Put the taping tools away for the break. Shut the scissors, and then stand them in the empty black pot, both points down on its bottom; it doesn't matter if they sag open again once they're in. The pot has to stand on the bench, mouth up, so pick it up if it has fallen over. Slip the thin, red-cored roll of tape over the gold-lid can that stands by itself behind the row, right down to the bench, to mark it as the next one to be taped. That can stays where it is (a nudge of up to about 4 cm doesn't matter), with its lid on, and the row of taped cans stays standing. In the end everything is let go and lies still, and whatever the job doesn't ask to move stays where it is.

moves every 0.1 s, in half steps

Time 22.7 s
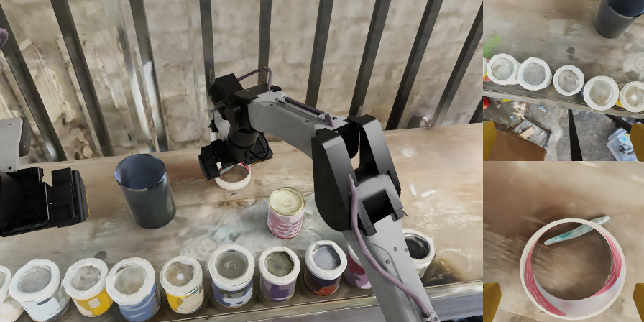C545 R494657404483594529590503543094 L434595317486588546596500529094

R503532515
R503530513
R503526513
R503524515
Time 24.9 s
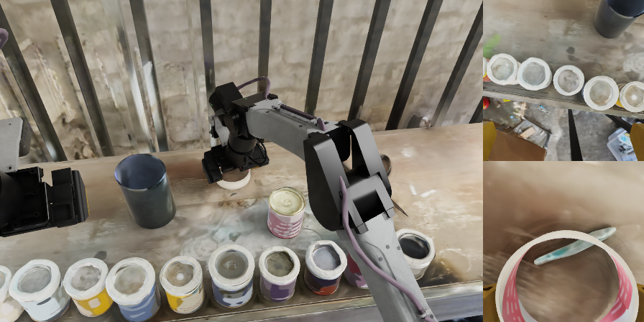C545 R494663407483594529591503542083 L434595317486588546596500529094

R500500498500500500460
R500500498500500500460
R500494498
R500484500
R503462497
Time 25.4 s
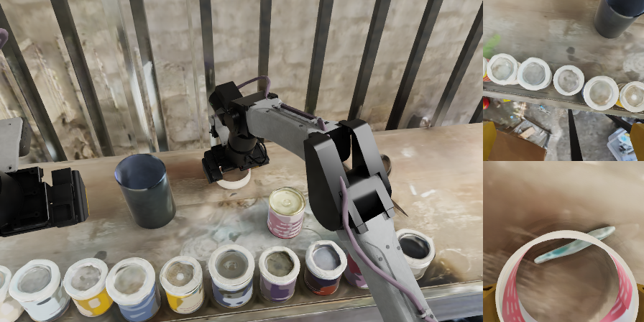C545 R494662407484594528591503542083 L434595317486588546596500529094

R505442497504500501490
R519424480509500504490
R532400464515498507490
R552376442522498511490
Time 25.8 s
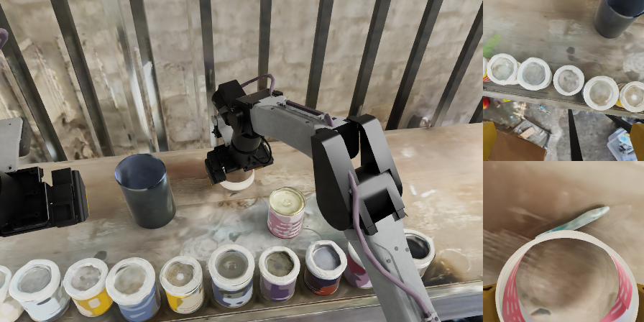C545 R497658402483594529590503543083 L434595317486588546596500529094

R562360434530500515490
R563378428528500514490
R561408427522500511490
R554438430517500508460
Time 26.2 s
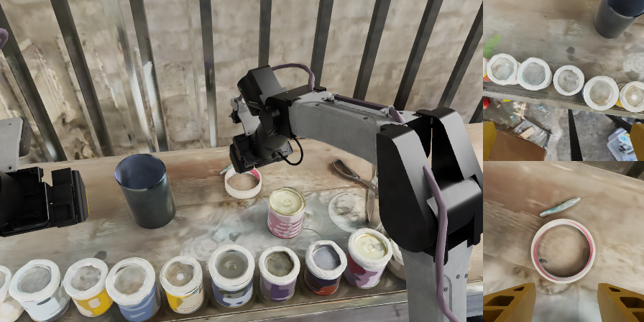C545 R504641394476587543590503543043 L434595317486588546596500529094

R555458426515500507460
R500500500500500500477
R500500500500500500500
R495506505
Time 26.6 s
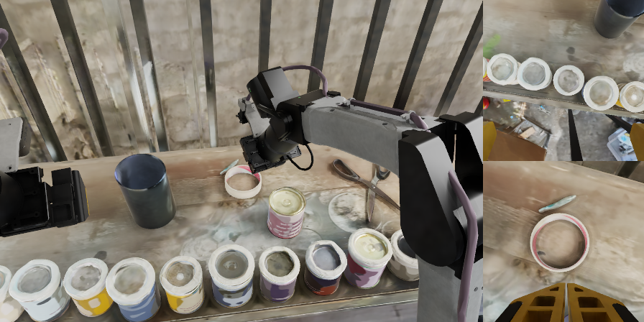C545 R507638391475585546590503543000 L434595317486588546596500529094

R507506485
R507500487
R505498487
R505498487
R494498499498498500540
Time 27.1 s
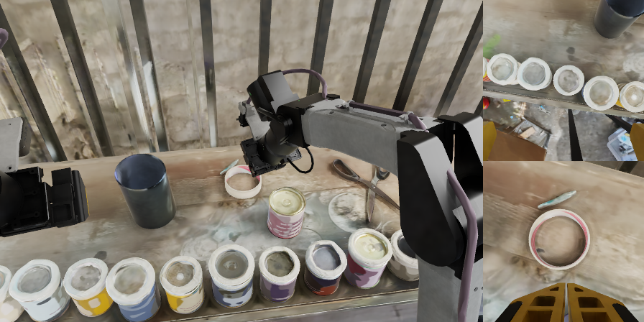C545 R508639390475586545590503543008 L434595317486588546596500529094

R480494514498498500540
R475512521491496496540
R474534527487496495540
R478554518483496492540
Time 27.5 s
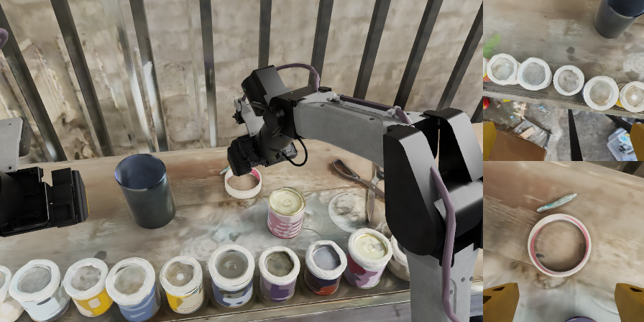C545 R506642393477588541590503543075 L434595317486588546596500529094

R481552512483496492527
R479536512487496495511
R481516512494496499500
R482514508496496499500
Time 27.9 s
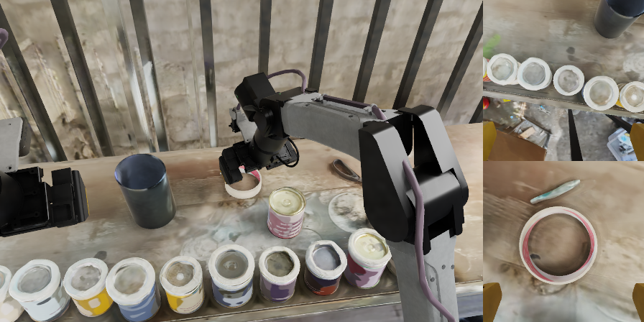C545 R505648395481592535590502544093 L434595317486588546596500529094

R483516502494496499500
R483520502492496498500
R484524500493496496500
R484524500492496498500
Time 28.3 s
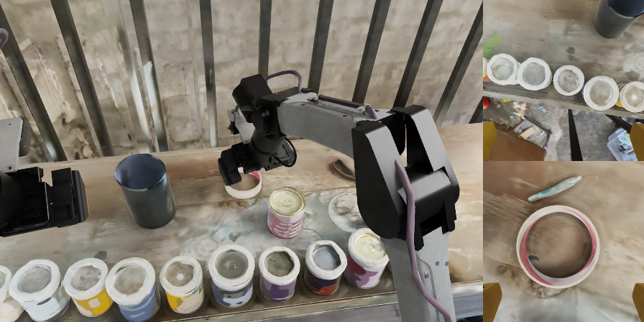C545 R505650395482593533590502544093 L434595317486588546596500529094

R484522500492496498500
R484518500494496499500
R484512500
R484508499
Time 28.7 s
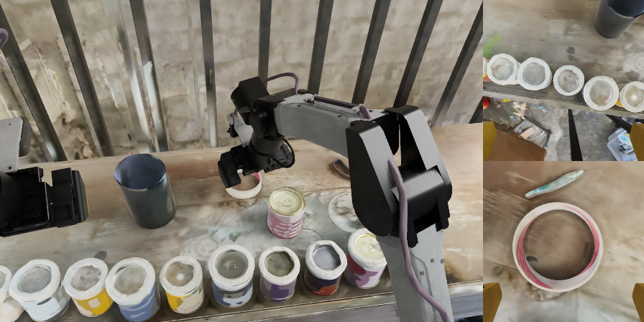C545 R505652395483594531590502544093 L434595317486588546596500529094

R486504499
R484506499
R488506499
R490506498
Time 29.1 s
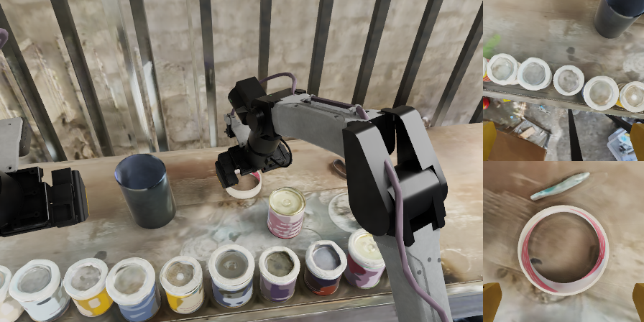C545 R503653395483594530589502545093 L434595317486588546596500529094

R496502499
hold
hold
hold
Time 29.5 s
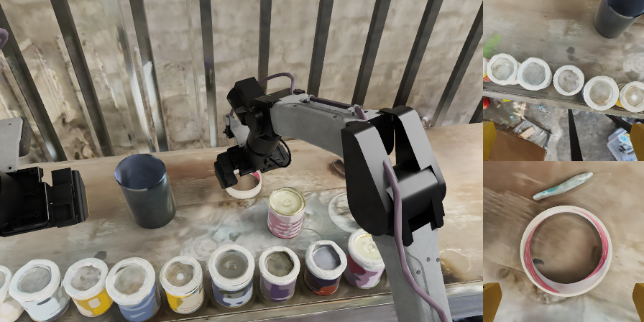C545 R503653395482594529589503545093 L434595317486588546596500529094

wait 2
R500506502
R497512505
R494524511
R490534516
R491526514
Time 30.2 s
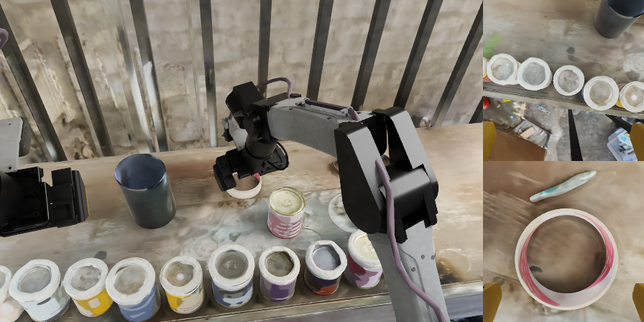C545 R502657396483594529589503545093 L434595317486588546596500529094

R493524513
R493518515
R492518517
R493518513
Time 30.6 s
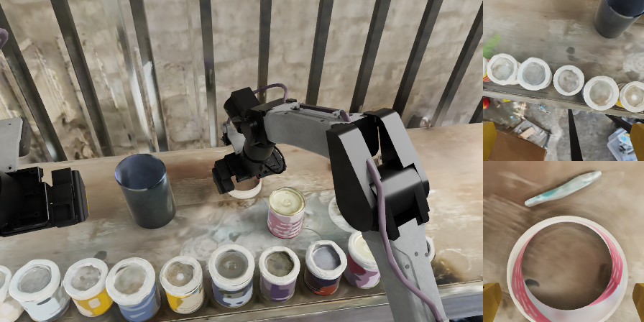C545 R501661398483594529589503545093 L434595317486588546596500529094

R496518509
R496514509
R496514509
R498514508
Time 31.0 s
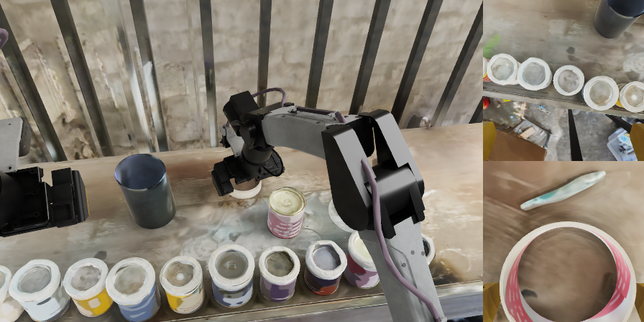C545 R501664399483594529589503545093 L434595317486588546596500529094

R498512508
R498508508
R498504508
R498502508
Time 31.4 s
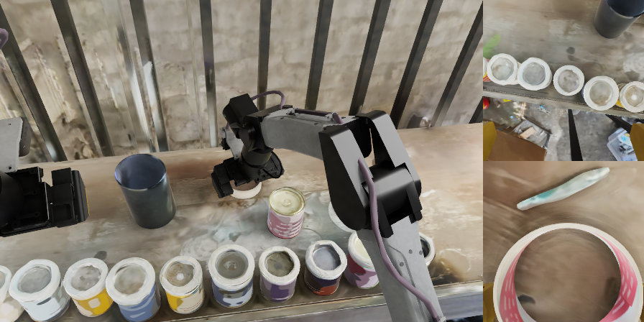C545 R501665399483594528589503545093 L434595317486588546596500529094

R498500508
R499498506
R499498506
R499500506
R499500504
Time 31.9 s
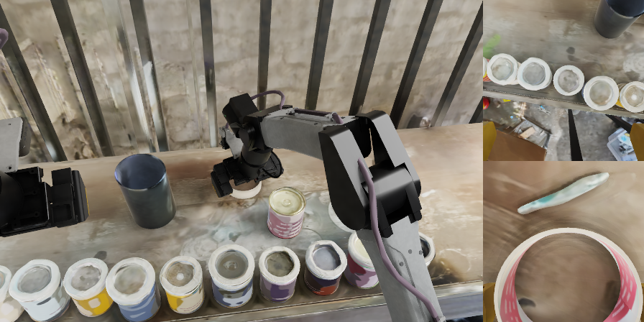C545 R500665400482594529589503545093 L434595317486588546596500529094

hold
hold
hold
R502500500500500500460
R502500500498500500460
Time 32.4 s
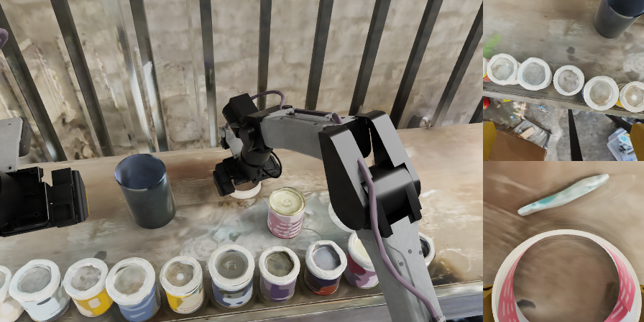C545 R500665400482594529589503545083 L434595317486588546596500529094

R502500500498500500460
R502500500500500500460
R502500498498500500460
R504492499
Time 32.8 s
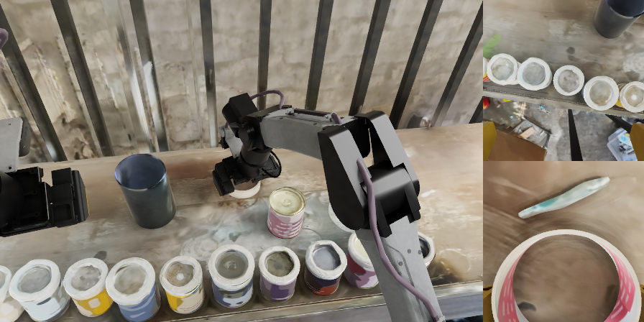C545 R500665400482594529589503545083 L434595317486588546596500529094

R504482501
R507456504504500501490
R510432502507502504490
R521400486517502508490
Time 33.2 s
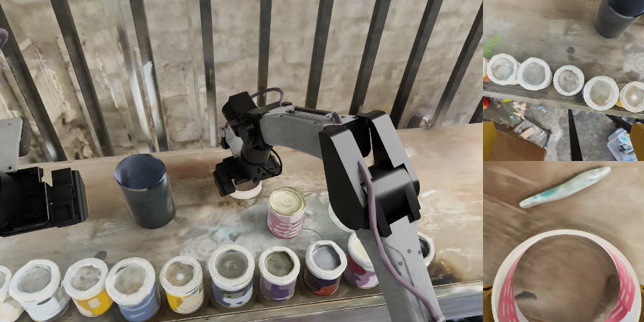C545 R501664398483595527589503546083 L434595317486588546596500529094

R528364474528502512490
R543340452537504518490
R555344436541504519490
R563386428533504516490
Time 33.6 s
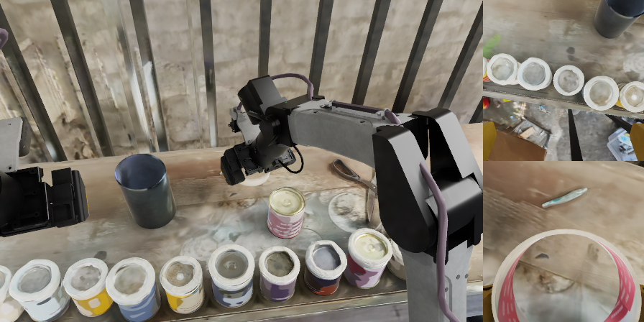C545 R505642391474586543589503546083 L434595317486588546596500529094

R565428426526506512490
R565454428523506509490
R550472450513504505490
R548478449515504507490
